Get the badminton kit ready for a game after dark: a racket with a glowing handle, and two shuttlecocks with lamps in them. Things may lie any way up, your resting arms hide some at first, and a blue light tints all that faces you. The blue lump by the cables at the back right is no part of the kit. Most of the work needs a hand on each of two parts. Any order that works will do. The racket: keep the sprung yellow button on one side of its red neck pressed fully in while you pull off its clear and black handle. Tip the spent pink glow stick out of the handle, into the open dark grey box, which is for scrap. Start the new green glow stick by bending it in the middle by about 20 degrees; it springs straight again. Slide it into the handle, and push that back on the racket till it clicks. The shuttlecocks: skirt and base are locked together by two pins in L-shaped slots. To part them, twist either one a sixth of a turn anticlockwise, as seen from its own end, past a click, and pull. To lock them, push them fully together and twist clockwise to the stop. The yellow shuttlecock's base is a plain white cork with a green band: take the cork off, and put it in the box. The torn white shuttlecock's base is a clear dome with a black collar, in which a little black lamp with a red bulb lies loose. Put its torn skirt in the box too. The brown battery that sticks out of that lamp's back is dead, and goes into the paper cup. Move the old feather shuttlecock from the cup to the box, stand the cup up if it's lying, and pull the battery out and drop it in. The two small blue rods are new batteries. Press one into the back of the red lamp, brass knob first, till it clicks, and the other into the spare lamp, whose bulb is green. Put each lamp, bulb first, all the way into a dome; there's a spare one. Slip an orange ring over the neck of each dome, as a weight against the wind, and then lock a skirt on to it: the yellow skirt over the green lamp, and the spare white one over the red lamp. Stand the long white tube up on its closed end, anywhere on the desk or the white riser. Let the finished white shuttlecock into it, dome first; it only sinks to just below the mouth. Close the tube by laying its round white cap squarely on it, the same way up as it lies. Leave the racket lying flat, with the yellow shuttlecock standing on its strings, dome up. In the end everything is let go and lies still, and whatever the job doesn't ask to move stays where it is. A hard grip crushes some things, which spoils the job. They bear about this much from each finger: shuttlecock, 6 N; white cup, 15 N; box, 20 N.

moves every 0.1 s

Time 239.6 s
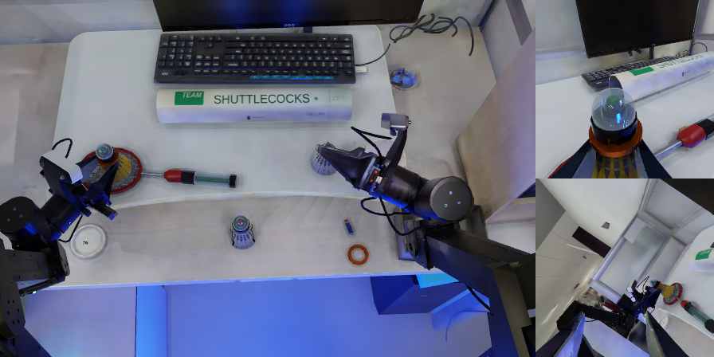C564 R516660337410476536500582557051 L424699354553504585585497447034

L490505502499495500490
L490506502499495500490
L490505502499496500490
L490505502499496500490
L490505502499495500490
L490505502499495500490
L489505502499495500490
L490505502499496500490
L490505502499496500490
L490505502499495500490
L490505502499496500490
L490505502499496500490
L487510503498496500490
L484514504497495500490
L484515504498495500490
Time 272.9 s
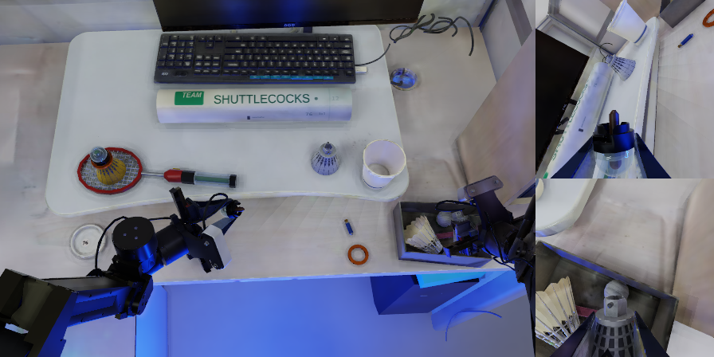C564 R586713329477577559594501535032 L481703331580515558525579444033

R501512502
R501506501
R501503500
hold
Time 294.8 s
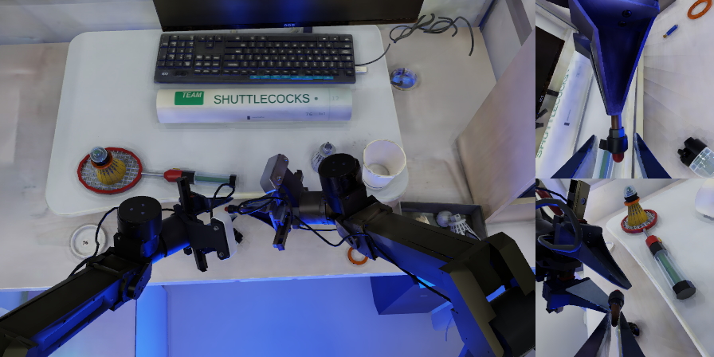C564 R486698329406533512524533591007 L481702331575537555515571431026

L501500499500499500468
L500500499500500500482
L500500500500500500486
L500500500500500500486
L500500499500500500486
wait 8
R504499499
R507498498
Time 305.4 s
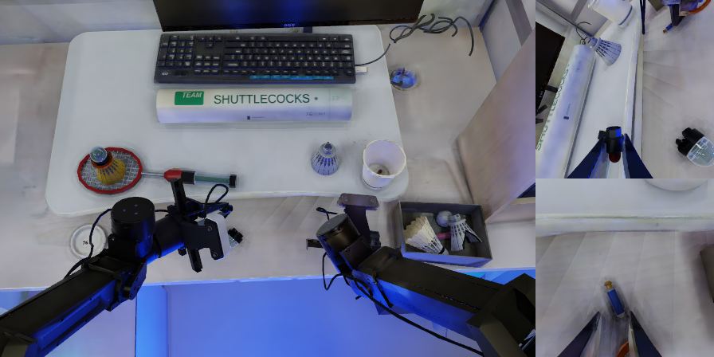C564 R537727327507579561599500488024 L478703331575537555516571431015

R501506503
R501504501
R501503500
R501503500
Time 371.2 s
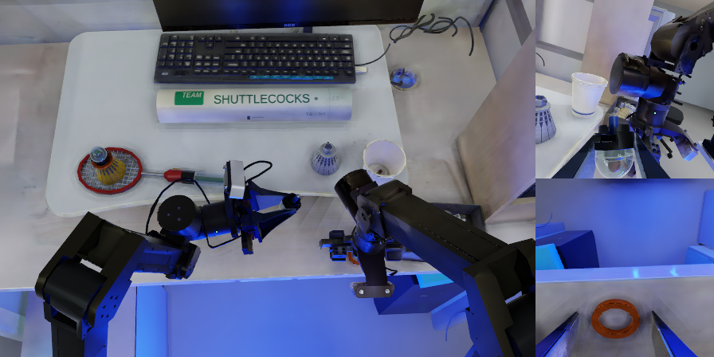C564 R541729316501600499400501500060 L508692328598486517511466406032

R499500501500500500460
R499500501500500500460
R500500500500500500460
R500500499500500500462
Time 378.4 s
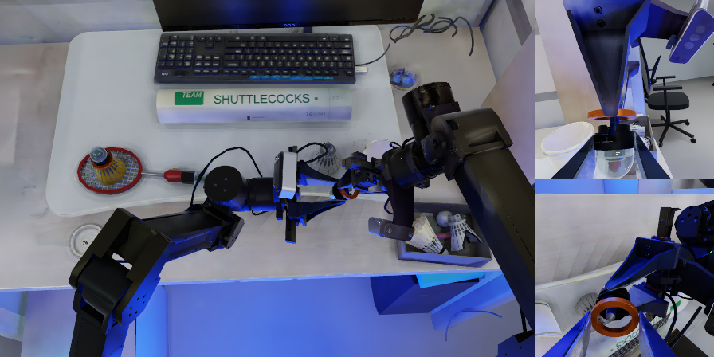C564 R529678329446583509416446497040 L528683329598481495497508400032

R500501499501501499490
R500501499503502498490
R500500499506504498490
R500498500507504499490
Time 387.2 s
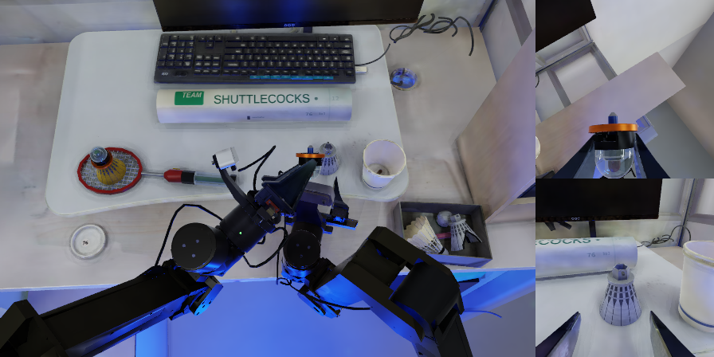C564 R521704348524504597597497476058 L513648326571465561501414449032

R503502498500503502500 L501501498
R503501498
R503499498
R503499498
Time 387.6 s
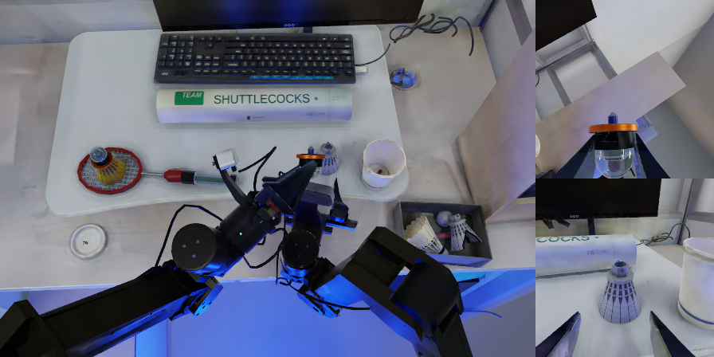C564 R521705348524505597597497476058 L513649326572465560501414449032

R503499498
R503499498
R503499498
R502499499
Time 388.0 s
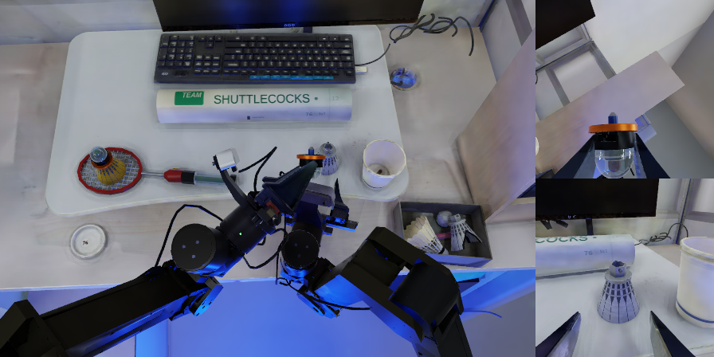C564 R522705348526504597597498474058 L513648325572464560500414449032

hold
hold
hold
R502500505
R504500510
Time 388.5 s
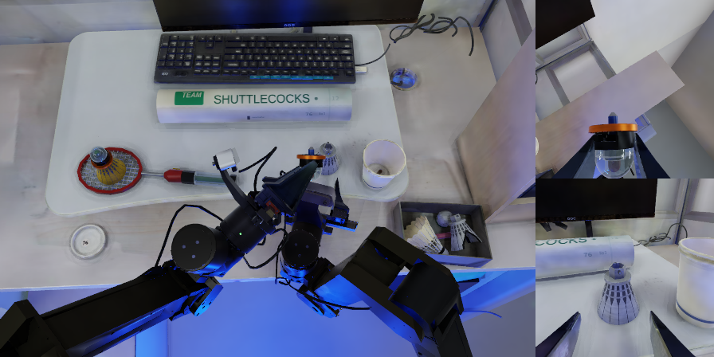C564 R522704349526504596597499474058 L513648325572464560500414448032

R506501520
R508503527
R506503525
R504503520
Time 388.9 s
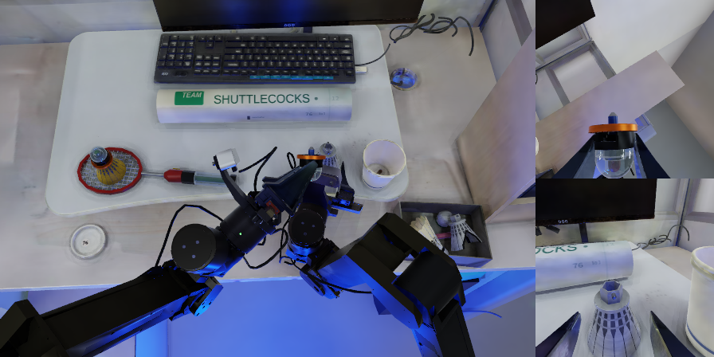C564 R525704357527504596596500473058 L513648325572464560500414449032

R502503514
R501503511
R501503506
R500503503
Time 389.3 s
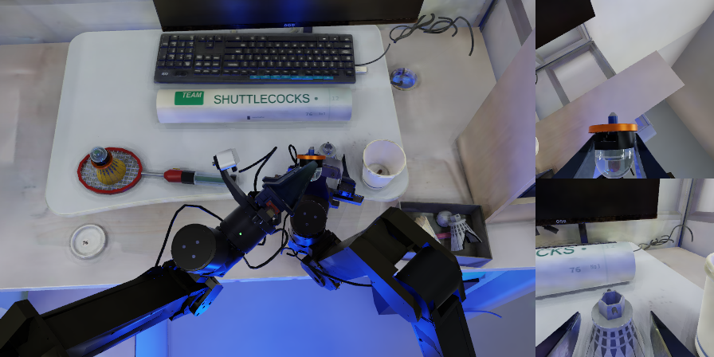C564 R526704361527504596596500473058 L513648325572464560500414449032

R499502501
R499502501
R499502501
R499502501
R500502501
R499502501
R500502501
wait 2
R500501501500499499460
R500501501500499499460
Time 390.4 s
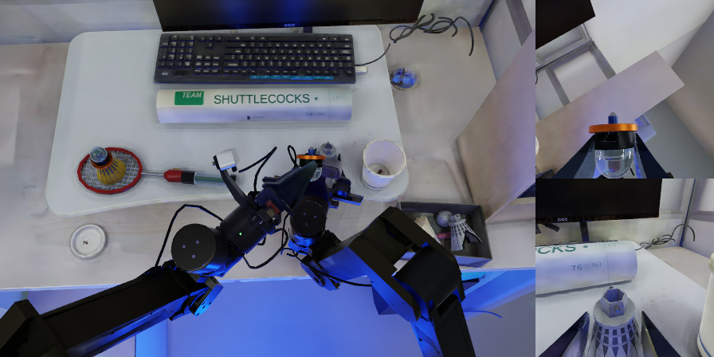C564 R525705361526504597597499474039 L513648325572464560500414449032

R500500500500500500460
R500500500500500500466
R500500500500500500466
R501500500500500499466
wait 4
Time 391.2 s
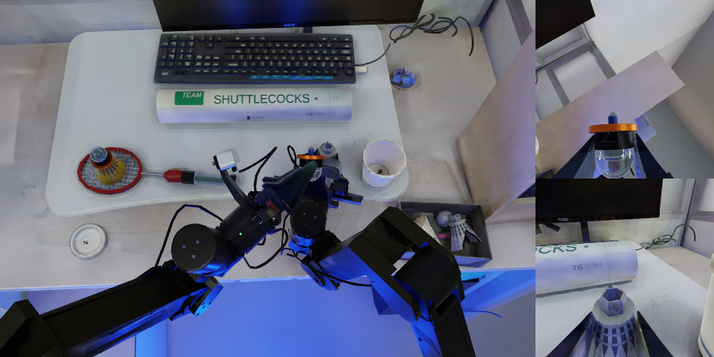C564 R525705361526504597597499474035 L513648325572464560500414449032

hold
hold
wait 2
R500493500
R500487500
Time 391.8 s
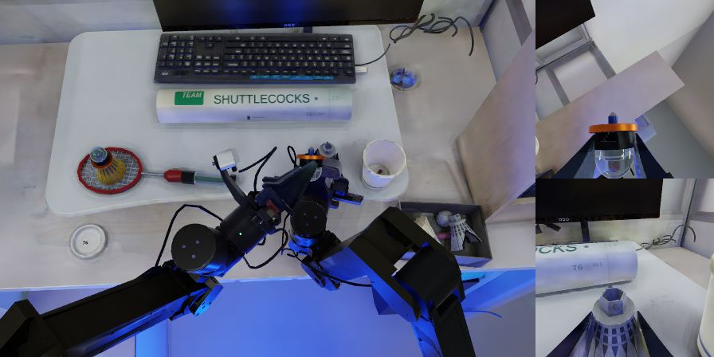C564 R525704361525504597597499475035 L513648325572464560500414449032

R501473497501495495490
R501463494501490489490
R502455488505481476490
R503453483509474465490
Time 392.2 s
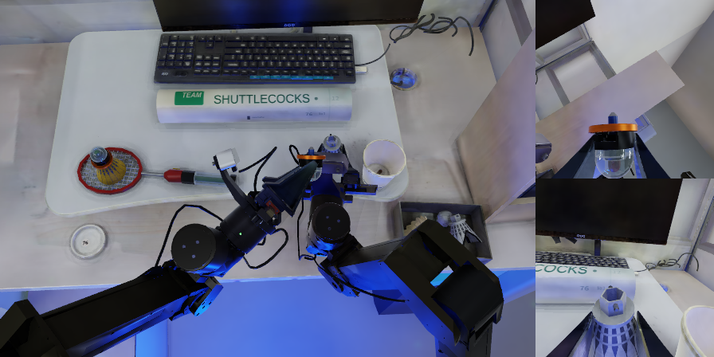C564 R527691357508497600598480491035 L513648325572464560500414449032

R502452481515473458490 L503502500501505501490
R499450481520475456490 L505505499501509501490
R498453480525479455490 L513510498501522502490
R498456480528481455490 L519512496502532502490
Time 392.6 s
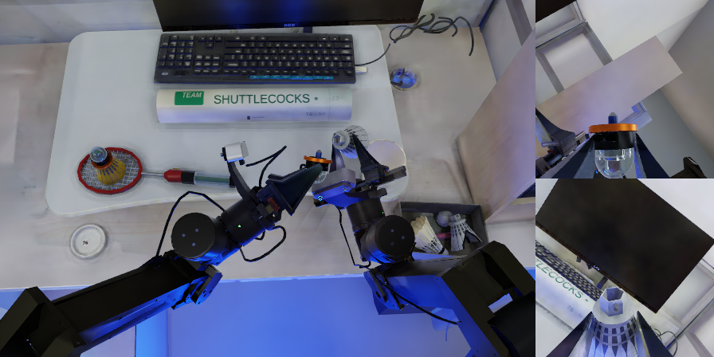C564 R529674351471478593573432506035 L516652326582466545493414449032

R499459480530484456490 L521516493502538503490
R499460479532486457490 L520517492502539503490
R499463479534489458490 L515510491501530502490
R499465480535490459490 L509506492501520501490
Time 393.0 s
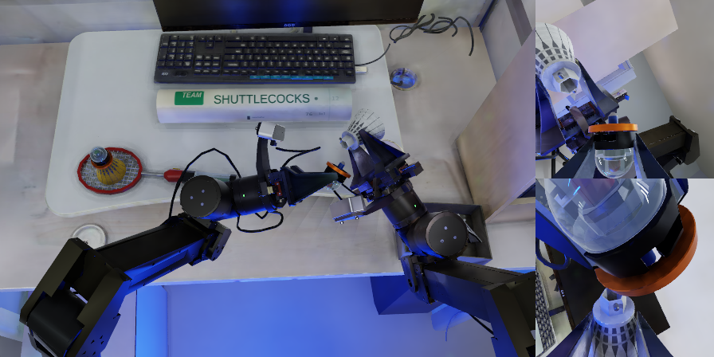C564 R530659344440465572530407480035 L523659325595469507475414456032

R499468482534491461490 L504499495501509499490
R499471483533492463490 L501498499500503499490
R496483485524494473490 L500497501
R494492487517496482490 L500497501
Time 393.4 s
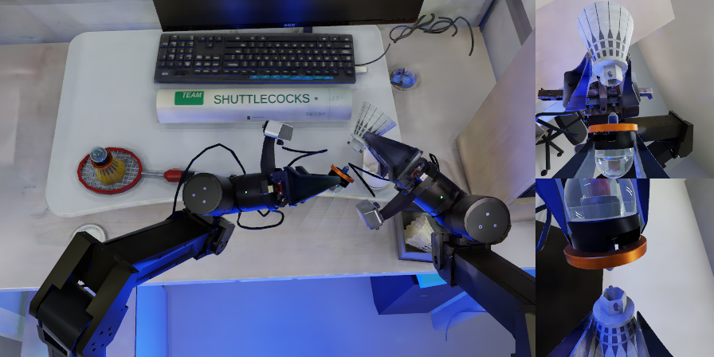C564 R530650338421468552498417445035 L523659324595468501471414457032

R493501490508498491490 L500498502
R493503491504500496490 L500498502
R496503495 L500498502
L500498502
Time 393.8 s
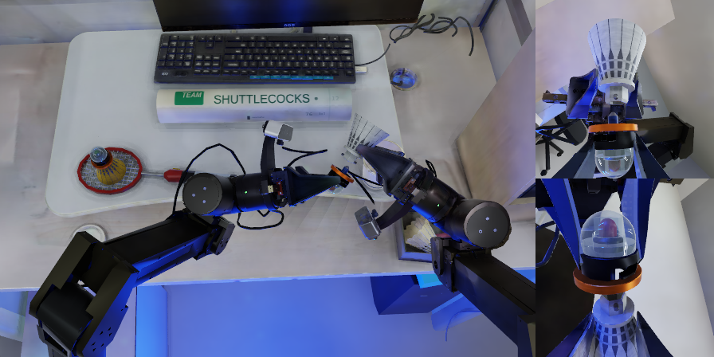C564 R528651334418470549493421439035 L523659324595468501471414457032

R501499502 L500498502
R501499502 L500498501
R501499502
hold
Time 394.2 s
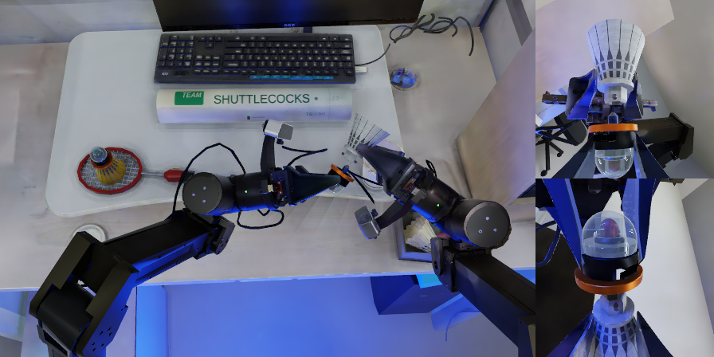C564 R529650335418470549493420440035 L523659324595468501471414457032

hold
hold
hold
hold
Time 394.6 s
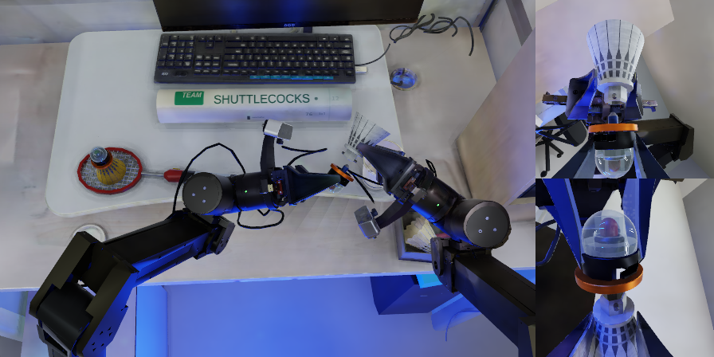C564 R529650335419470550493420440035 L523658324595468502471414457032

hold
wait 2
R502501499498500501490
R505502499497500503490
R502504497498500502490
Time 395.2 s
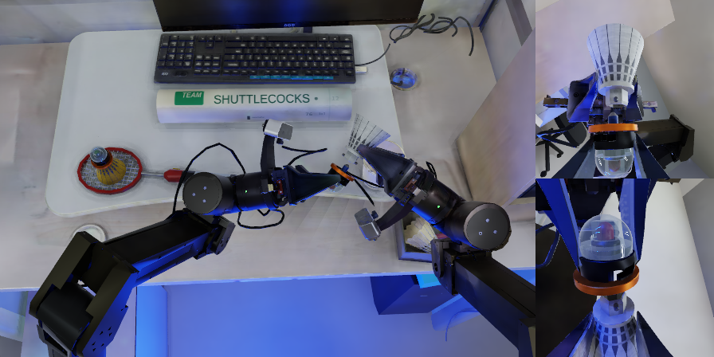C564 R529651334419470550494419442035 L523659324595468502472414457032

R498504495
R496504495
R495503494
R497501496
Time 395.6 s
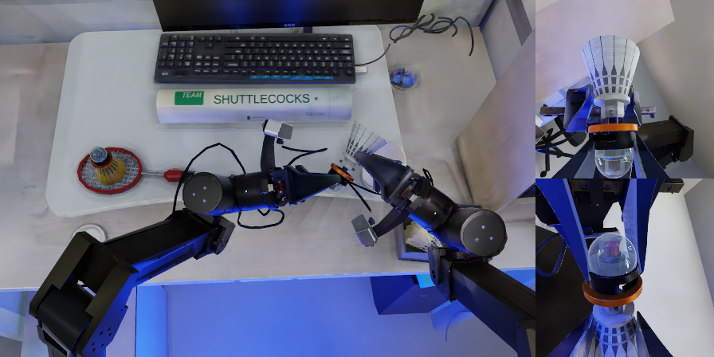C564 R528653333419470551495418443035 L523658324595468502472414457032

R499499498
hold
hold
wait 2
R499501498501499499490
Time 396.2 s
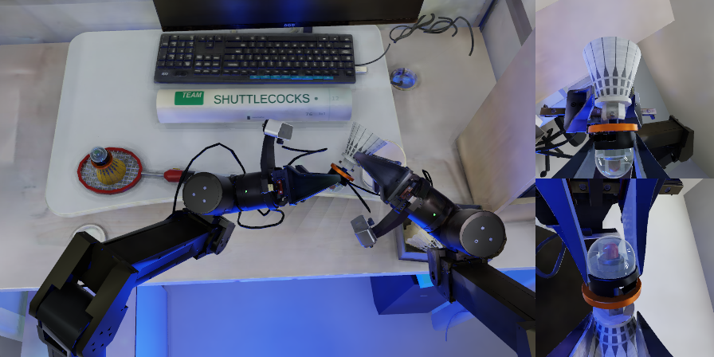C564 R528653332419470551494419442035 L523658324595468502471414457032

R497502496
R495504494
R494505493500498499490
R497503496
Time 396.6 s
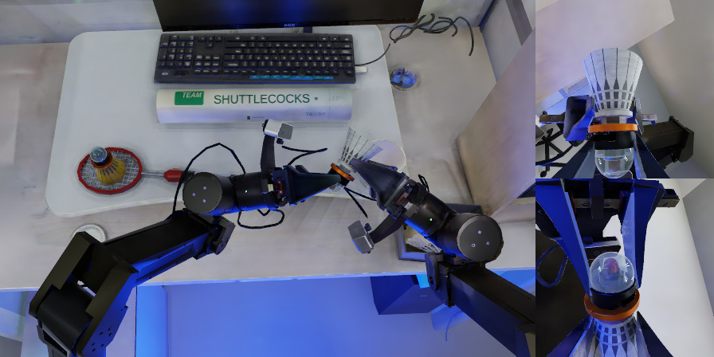C564 R526654330418470550495419442035 L523658324595468502471414457032

hold
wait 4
R499501499 L501500501
R498501498 L501499502
R497502498 L502498503
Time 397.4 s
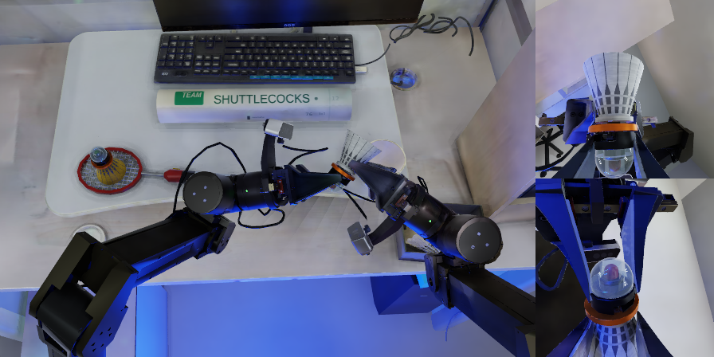C564 R526654330418470549495419442035 L524658324595468502471414457032

R497503498 L503498504
R497504497 L503499504
R495506496 L503499504
R494506496499497498490 L502500503
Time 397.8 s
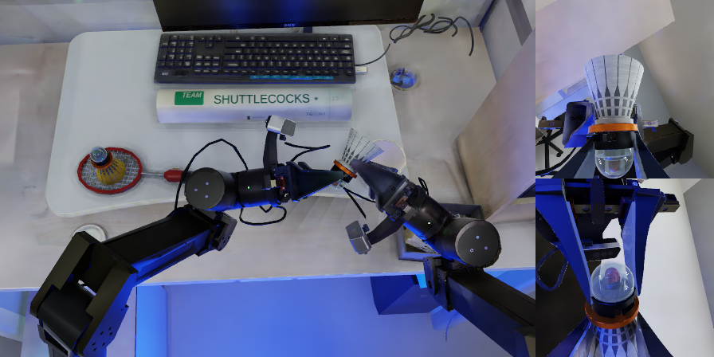C564 R527654330421468552494419441035 L524657325595468501472414457032

R494506495498496498490 L501500503
R495505497498496498490 L499502500
R497503499498496498490 L497504499
R497503499498496498490 L498503500
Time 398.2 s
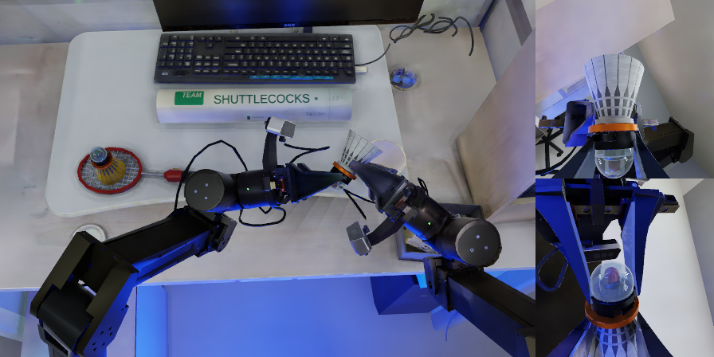C564 R526654330420469551494419441035 L524658324595468501471414457032

R498502500499497499490 L499501501
R498502500
R498502499
R498501499
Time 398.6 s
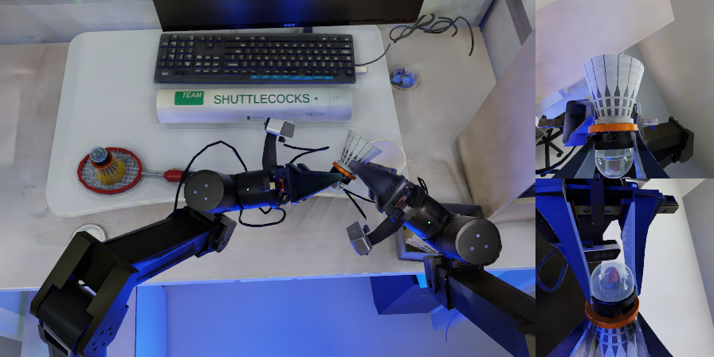C564 R526654330419469550494419441035 L524658324595468501471414457032

R498501500
R499502500
R499502500
R498501499
R498501499
R498501499
R499501500
R499502500
R498501499
R498501499
R499502500
R498502499 L500501500502498503490
R497502498 L500501500505495505490
R498502499 L501501501511490512490
R498502499 L501501502515486517490
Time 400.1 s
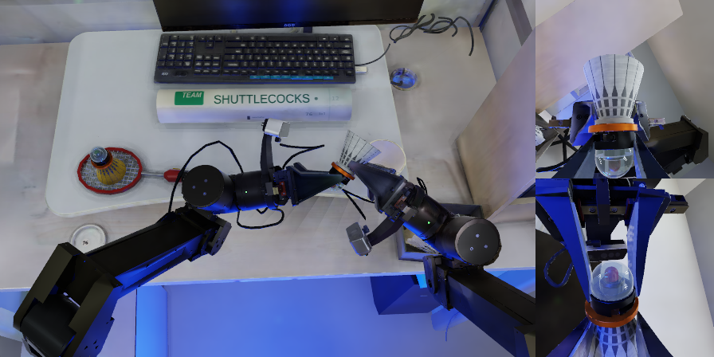C564 R526654330419469550494419441035 L524658324597477507484416448032

R499502499 L502503502518483520490
R498503499 L502503502521482521490
R498504499 L501504502521481521490
R498503499 L501504502521482522490
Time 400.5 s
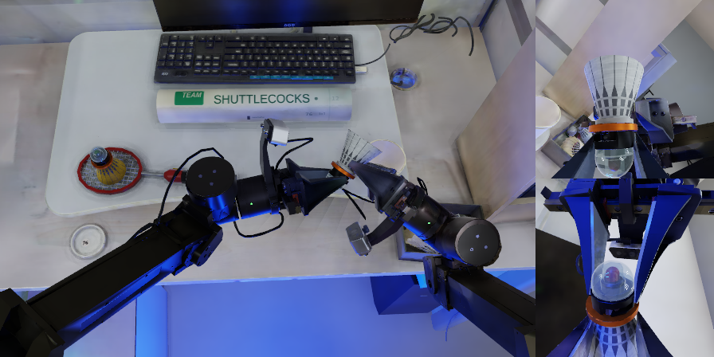C564 R526654330419469550494419441035 L524658325596499526519431430032

R498503499 L501504502521482522490
R498503499 L500504502520483522490
R498503499 L500503502520483522490
R498502499 L500503502520483522490
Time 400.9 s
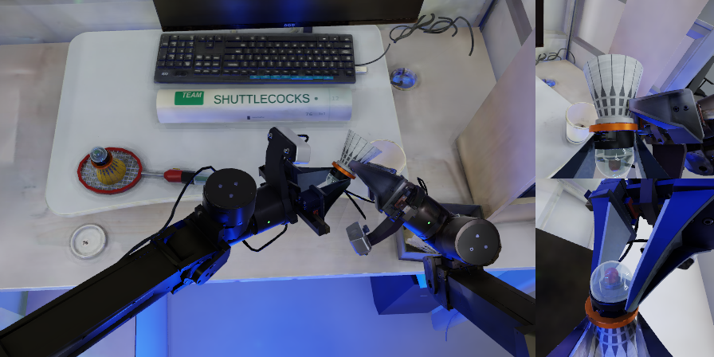C564 R526654330419469550494419441035 L524659325586516549551460424032

R497502498 L499502502519483522490
R497502498 L499502502518483521490
R497502498 L499502501514487517490
R498503499 L499503501511491513490
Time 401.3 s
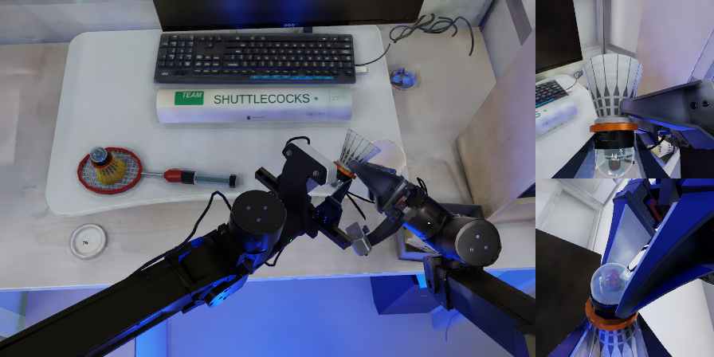C564 R526654329419469550494420441034 L524659326570522568571487431032

R498503500 L500503501506497508490
R499503500 L500503501503499505490
R499503501 L500503500500502502490
R500502501 L500504499498503500490
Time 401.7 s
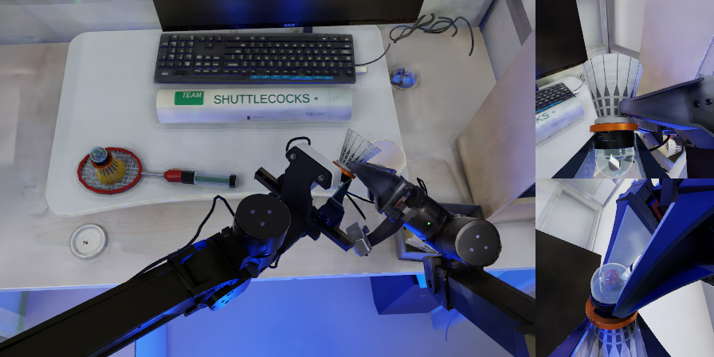C564 R526654329419469550495420441033 L524659326568522570572491432032

R501501502 L500505497498504500490
R501500502 L500505496498503500490
R500499502 L500503496
R501499502 L500503497
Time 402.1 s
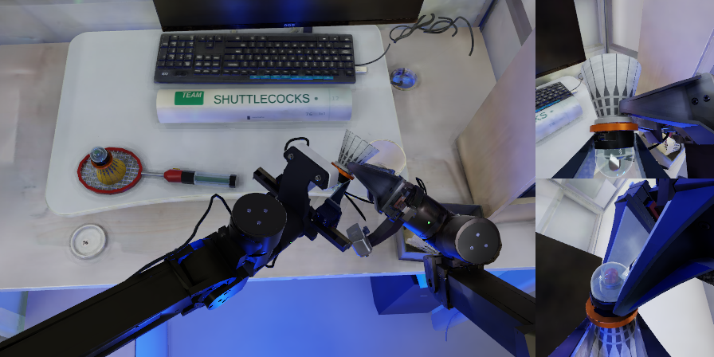C564 R525655329418470548495419441033 L523659326570523568571491430032

R501499502 L500503498
R502498503 L501503498
R502498503 L501503498
R502498503 L501503498
R502498502 L501503498
R502498502 L501503498
R502499502 L501503498
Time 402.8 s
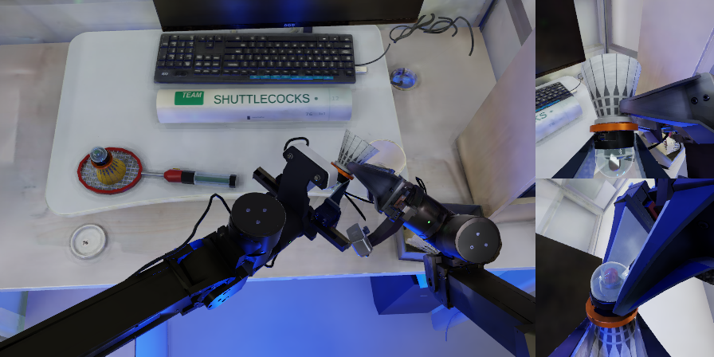C564 R525655329417470548495419442033 L523659326570522568571490430032

R502499502 L501503498
R501498502 L501503498
R502498502 L501503498
R502499503 L500503498
R502498502 L500502499
R502498502 L501502499
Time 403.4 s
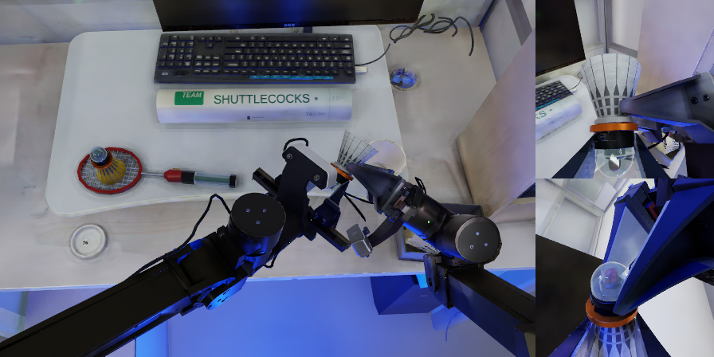C564 R525655329417471548495419442033 L523660326570523568571490430032

R502497503 L501501499
R502497503
R502497503 L501502499
R502497503
R502497503
R502497502
R502498502 L501502499
R502498502500502501530 L501502499
R502498502500502501530 L501501499
R502498502500502501525
R499502499499499499506 L501494501
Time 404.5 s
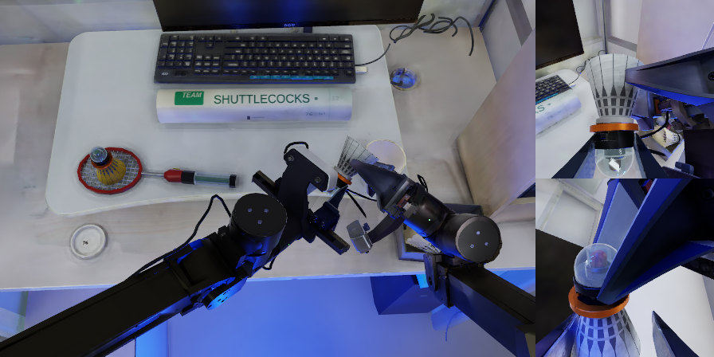C564 R526654330419469550495419442061 L523662325570526567571490430032

R499502498 L501492501502499497490
R498503498 L501492501502499497490
R498503497 L501492502502500497490
R498503497 L501491502503499497490
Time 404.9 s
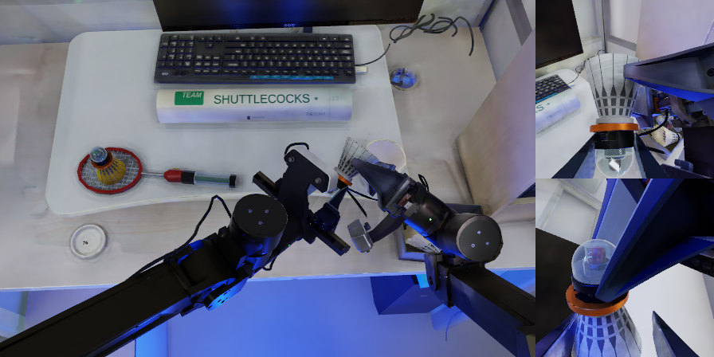C564 R526654331419470550494419442062 L523662325570527566570490430032

R497503497 L501491502503499497490
R500505495 L496489505502499497490
R504506493 L491488508502499497490
R502505493 L481485514502499498490
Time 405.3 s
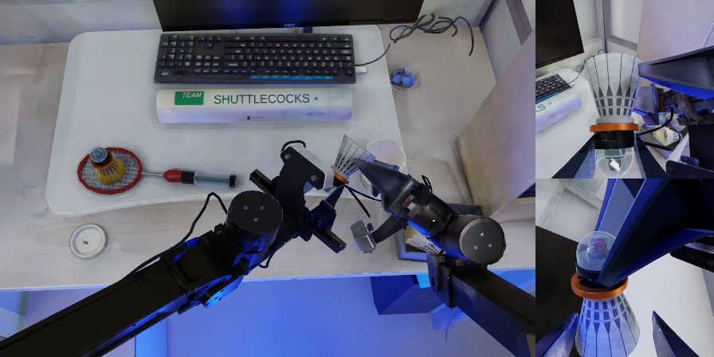C564 R528654330420469551494419442062 L521662326570527566570490430032

R498504494500497499500 L475482518503499498490
R496505495496496500500 L476496514502499500490
R496507496491495501500 L480512508502499503490
R495510498479492505500 L480535503500498507490
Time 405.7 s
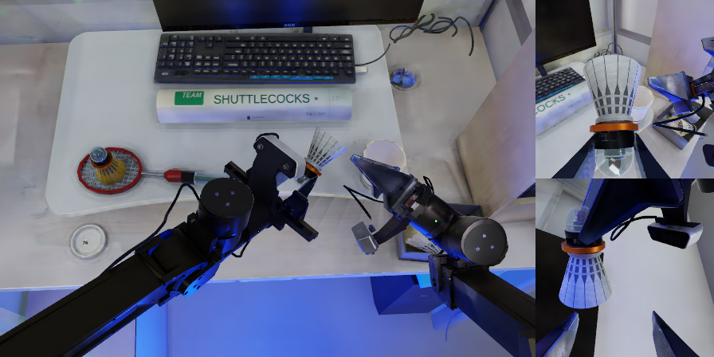C564 R528654330419470551497415447062 L511667330567532567572492431032

R494513499470490509500 L479546502500496509490
R493515500460489513505 L481541503501496507490
R493517501453488516505 L483532505502496506490
R493518502449489517505 L490516506503497503490
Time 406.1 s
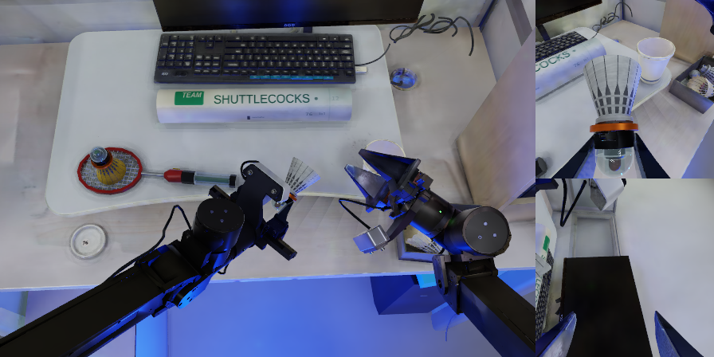C564 R528656332419482555516402492066 L503687328560544567575498434032

R492519501448489518500 L495508506503497501490
R492519500447491519500 L498497506504498499490
R492518499447492519500 L500492506504498498490
R492518499447494519505 L501490506504499497490
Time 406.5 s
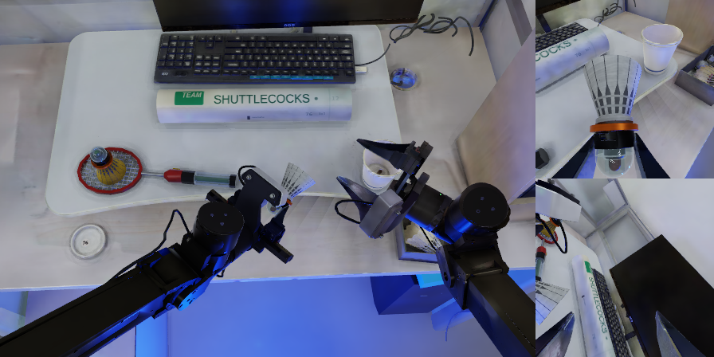C564 R526661334417499556536422551069 L502690328558546567576500434032

R491518498447495520505 L501490506504499497490
R492517497447496520505 L501490505504499497490
R492516497447498519500 L502491505504499497490
R492517497447499519500 L502490505503499497490
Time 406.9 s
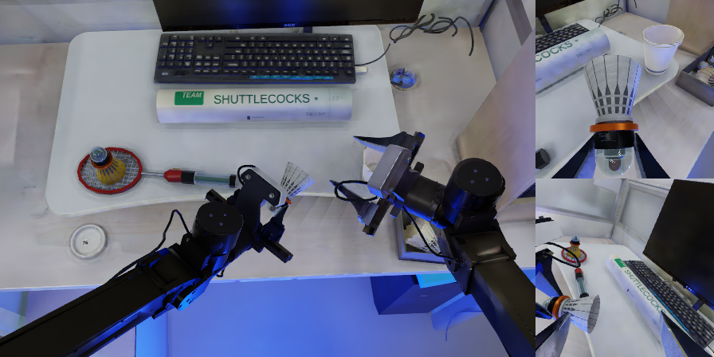C564 R525665335416514553549477584074 L502690328558545567576500435032

R492517496446501519500 L502490505503499497490
R492517495446502518500 L502490504503499498490
R491515495447503518500 L502491505503499498490
R491515495447505517500 L502491504503499498490
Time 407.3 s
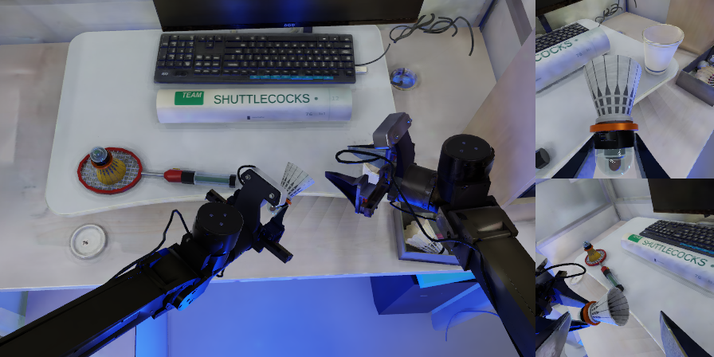C564 R523669337416530546555541573074 L502690328558546567576500435032

R491514494447506517500 L502490505503499497490
R492513494448507516500 L502490505504499497490
R492513493448508515500 L502489505504499497490
R490511493457507512500 L502489505503499497490
